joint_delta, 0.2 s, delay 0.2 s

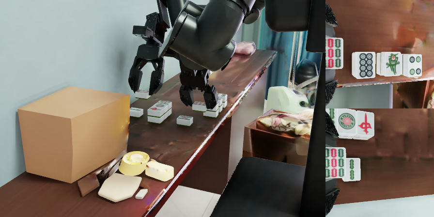R joints -34 -24 52 -94 17 43 67, 427 -14 77, -1 47 -88, 100 2 0, 45. L joints -23 37 -70 -130 0 67 -35, 222 -20 55, 0 -48 -88, -100 -1 0, 45. Camera -135 1104 478, 38 -86 -35, -92 -40 0

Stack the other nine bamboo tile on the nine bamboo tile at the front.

R577427483372501532487488 L532494481535488463536488
